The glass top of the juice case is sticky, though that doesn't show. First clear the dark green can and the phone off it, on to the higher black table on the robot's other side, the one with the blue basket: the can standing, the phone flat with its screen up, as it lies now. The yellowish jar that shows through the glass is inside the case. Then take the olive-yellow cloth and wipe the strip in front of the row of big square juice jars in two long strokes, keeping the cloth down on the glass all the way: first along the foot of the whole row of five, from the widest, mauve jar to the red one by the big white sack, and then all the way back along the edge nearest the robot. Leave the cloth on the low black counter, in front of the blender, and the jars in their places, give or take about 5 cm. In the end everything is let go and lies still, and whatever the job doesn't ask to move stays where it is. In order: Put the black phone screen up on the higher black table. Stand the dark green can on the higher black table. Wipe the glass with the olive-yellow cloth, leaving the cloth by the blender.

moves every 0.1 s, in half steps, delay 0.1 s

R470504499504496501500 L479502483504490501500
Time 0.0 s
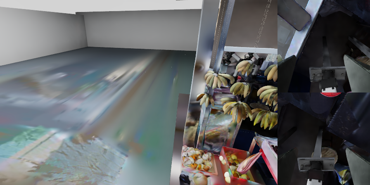C524 R999680999492590543599501517087 L933678988491588546598499521087

R439508496507492503500 L457504467507478503500
R442504495507492503500 L459500467507480503500
R440496490511496504500 L459492461511478504500
R434494494515496506500 L452494456515476506500
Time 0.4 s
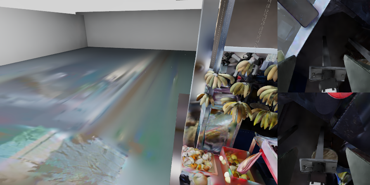C524 R999683999488589543597502524087 L927680984486588546595499532087

R426498491513496505500 L449498453513474505500
R424500491511496506500 L452498452513474505500
R424500492512498507500 L451498454515474506500
R427498494512498507500 L455498455515474506500
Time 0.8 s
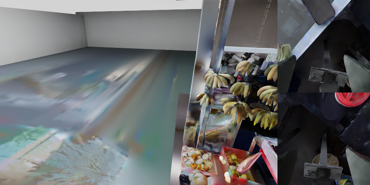C524 R999684999482587546595502531087 L918681977475585547589500546087

R428498492512498509500 L456498451513474505500
R426498493514498509500 L457498450513474505500
R428500492512498509500 L458498452512476507500
R428500492512496509500 L461498451512476507500
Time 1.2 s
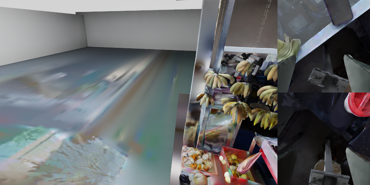C524 R999686999476584549592504538087 L909682968464582545579500562087

R427498496512496509500 L462498449514476509500
R429502496510496508500 L465498450512476509500
R424506497508496507500 L469498447512476509500
R422514498506496507500 L467498445511476511500
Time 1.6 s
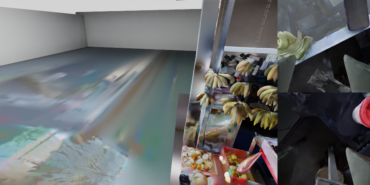C524 R999686999468579553589506545087 L900683958452578542565500576087

R423514499506496507500 L469498446511476511500
R423514499506496507500 L472498444511476511500
R421512500508494507500 L473500441511476511500
R423512499506494507500 L474500443509478510500
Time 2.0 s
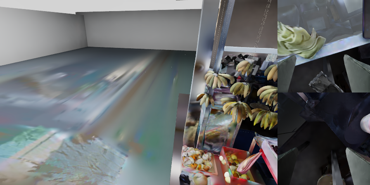C524 R993688999461575554586508551087 L894685947442573535551499586087

R423516499506494507500 L474500443508478512500
R419514499505494508500 L473500441508476514500
R422512498505494508500 L477502442507476511500
R422514496505492508500 L477502442507476511500
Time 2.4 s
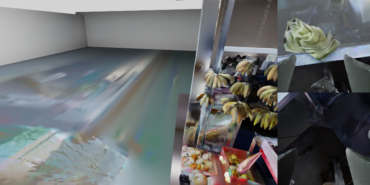C524 R981691999456572553582509556087 L889686937434570527537499593087

R417508499507492511500 L473502441506476513500
R420506497507492511500 L475502441506476513500
R418508497505492510500 L475502441506476513500
R413504499506492513500 L474504439506474513500
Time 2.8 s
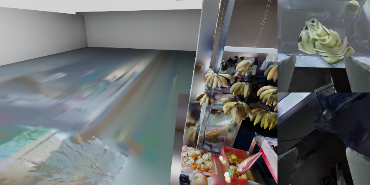C524 R967696999449570551577511563087 L883688925425564515521500598087

R415496500508492514500 L476504444506474513500
R411492498507490515500 L475506441507472511500
R409490498506490517500 L475506437505470510500
R411490498506488517500 L475508435505468510500
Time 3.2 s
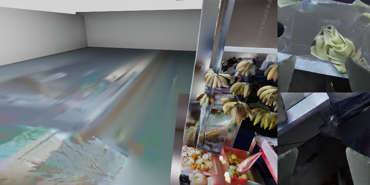C524 R954700999443566550573512567087 L878689914419558504506500600087

R408494493504486517500 L472516432503468510500
R405496492504486517500 L471520429503466508500
R407494491504484517500 L473518430503466508500
R405496490505484515500 L474518428503464508500
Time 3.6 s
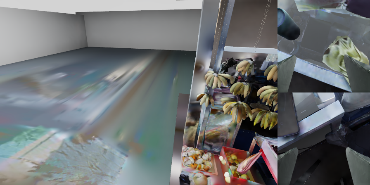C524 R941704999437561547568515572087 L872691904415553491490500599087

R403496491504484517500 L473518425501464509500
R407494491504484517500 L476518429502464507500
R408498489505484515500 L477522425502464507500
R405500490505484515500 L476520422501462509500
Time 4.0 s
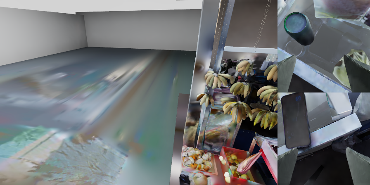C524 R929707999431558544563518575087 L868693894415548479476500597087

R408500489505484515500 L477518425500464506500
R409506487503484514500 L489516449501474503500
R412508488504486512500 L499508470502484501500
R418506490504488512500 L502500484501490503500
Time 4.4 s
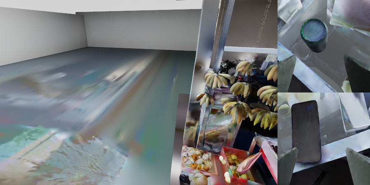C524 R916711999426554540558520579087 L864696885418546466462501593087

R436500489503490510500 L500498489501494503500
R448496491503492510500 L499498491501494503500
R453490493503494510500 L500498494
R458492493503494510500 L500500494
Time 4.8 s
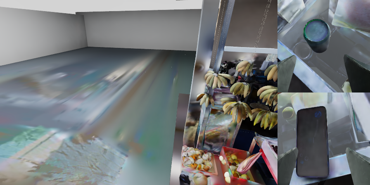C524 R907716999424552538555521581087 L864695884418545464460500592087

R463496490502494507500 L500500496
R466496489502494507500
R467492490502496507500
R469492491502496507500
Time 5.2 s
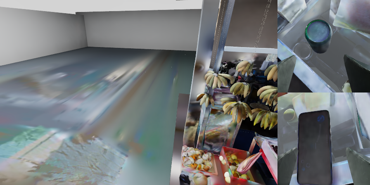C524 R904718999423552537554521582087 L864695884419545463459500591087

R469494491502496505500
R471496491502496505500
R476494491502496505500
R482490491500496504500
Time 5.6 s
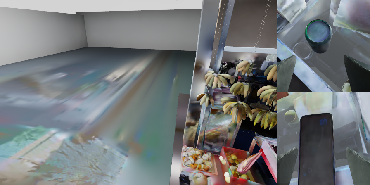C524 R902719999423551537553521582087 L864695884419545463459500591087

R484484492502496505500
R484482492502498505500
R486484492502498505500
R486484492502498505500
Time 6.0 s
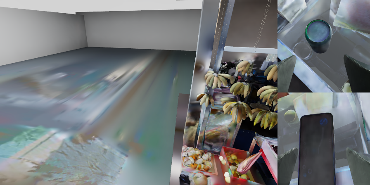C524 R901719999422551537553521582087 L864695884419545463459500591087

R488490491
R491494495
R496498499
hold
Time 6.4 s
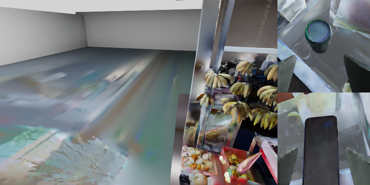C524 R900718999421550536552522583087 L864695884419545463459500591087

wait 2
R496508500 L490514492
R490520498 L480528486
R493536497 L475544482
R497550497 L477554483502500494500
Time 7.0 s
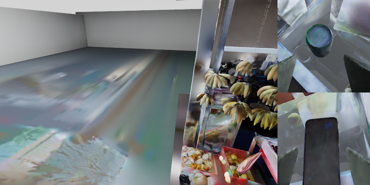C524 R898718999420548537551522583087 L861697882418543462458500591087

R504552495 L474550484
R509564493497500492500 L474546484
R508550486497500492500 L473544486501500498500
R501534479497500492500 L475542486
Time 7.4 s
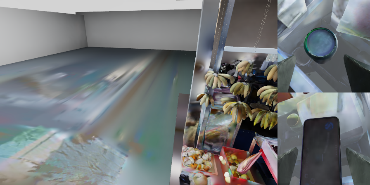C524 R897723999419546537551522583087 L856703878419544462457500590087

R497528473497500492500 L477540487
R495524473496502494500 L476538489
R495522479504504491500 L478532490
R496524481509504488500 L482526491
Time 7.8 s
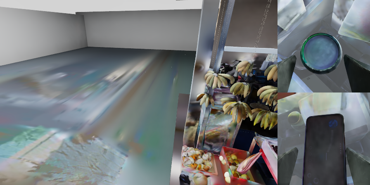C524 R896724999420547536550521584087 L851710876419544461457500590087

R498524482509502488500 L485514494
R501524485509502488500 L485508494
R503524493509502488500 L485504494
R504524495511502487500 L483504494
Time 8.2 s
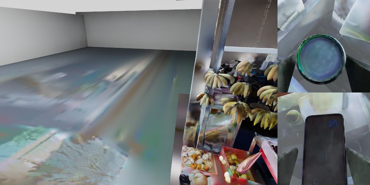C524 R895724999421548539551516585087 L849714875420545462457500590087

R504524495511502487500 L481500493
R504526495515502484500 L485494494
R503528493517502483500 L489488496
R504526495514502486500 L489480496
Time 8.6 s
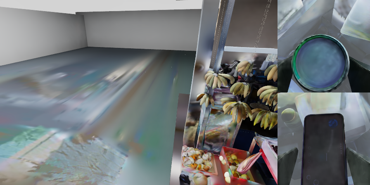C524 R894725999424548543552507585087 L848717875420547462457500590087

R506522496508502490500 L491480496
R507520498503502493479 L491480496499500504460
R507520498500502494479 L491480496499500504460
R505520498500502494487 L491482496499500504460
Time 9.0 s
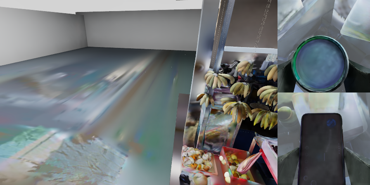C524 R894726999424548544552502586078 L848716875420546462457500590066

R505520498500502494488 L493484497499500504460
R505520498500502494488 L494484498499500504460
R505518498 L494484498499500504460
R505518498 L496484499
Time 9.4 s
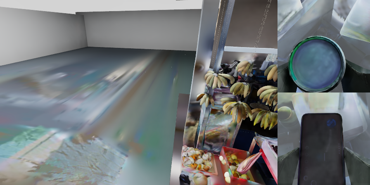C524 R894726999425548545552502585079 L847716874420546462457499590063

R504518500 L496484499
R504518500 L496484499
R504518500 L496484499
R504516500 L496486499
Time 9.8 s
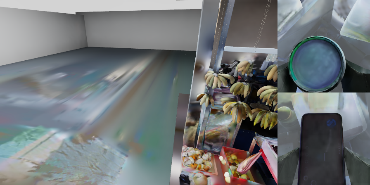C524 R894726999425548545552501585079 L847716874420546462457499590063

R504516500 L498490499
R503516499 L500492500
R502514501 L500494500
R502514501 L500494500
R502514501 L500494500
R502514501 L500494500
R502514501 L500494500
R503514499 L500494500
R502514501 L500494500
R502514501 L500494500
R502514501 L500494500
R502512501 L500496500
R502514501 L500496500
R502514501 L500496500
R502514501
R503514499
R502514501
R502514501
R502514501
R502514501
R507480498 L509462504
R510446495 L516428508
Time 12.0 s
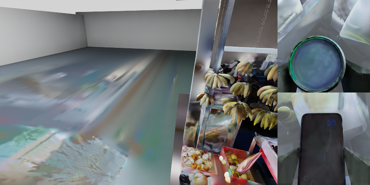C524 R895726999425549545552501585079 L847715874420546462457499590063

R532418499 L522384515
R550394504502500507490 L523356517495502507490
R569386509503502510490 L528386538497510507490
R576374514503504514490 L531430559498518506490
